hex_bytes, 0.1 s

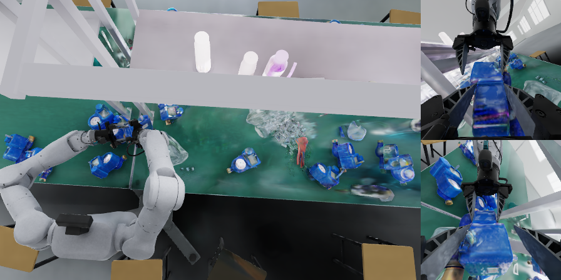R -389 1146 287, -64 66 39, -14 -60 78, 83. L -417 1183 290, 98 -2 18, 16 58 -80, 56. Camera 1433, 0 98 20, 100 0 0

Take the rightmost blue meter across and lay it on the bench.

7FF8097EB800800800002800800800800800800D16
